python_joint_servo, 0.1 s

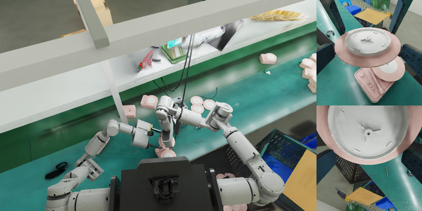R joints -9 107 18 -56 68 114 -12, 349 -82 169, -4 -20 -98, 99 -16 -1, 89. L joints -118 -88 137 -99 -68 70 45, 361 -17 172, -16 -87 -47, -98 18 0, 93. Camera -103 21 1254, 56 -3 -83, -7 -100 -1
right.servo_j([-0.165, 1.876, 0.319, -0.974, 1.192, 1.984, -0.202])
right.gripper.move(0.089)
left.servo_j([-2.064, -1.530, 2.390, -1.723, -1.183, 1.216, 0.784])
left.gripper.move(0.093)

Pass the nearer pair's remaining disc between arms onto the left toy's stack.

right.gripper.move(0.083)
left.servo_j([-2.068, -1.528, 2.401, -1.719, -1.185, 1.203, 0.779])
left.gripper.move(0.094)
